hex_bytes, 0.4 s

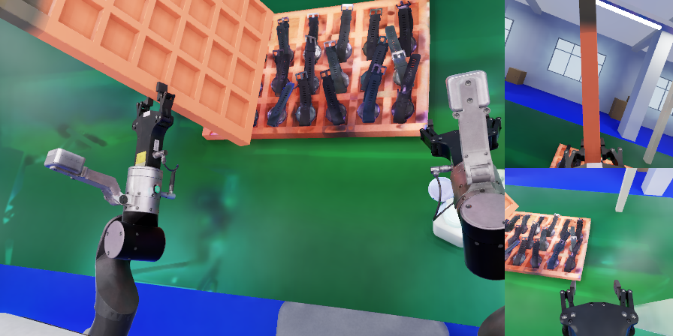R 78 683 315, 2 57 82, 100 -2 -2, 71. L -395 553 400, 12 -12 99, 91 -38 -15, 26. Camera 863, -34 87 37, 93 36 0

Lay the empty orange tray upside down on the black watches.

800800800800800800000835891959782806B8EFFF
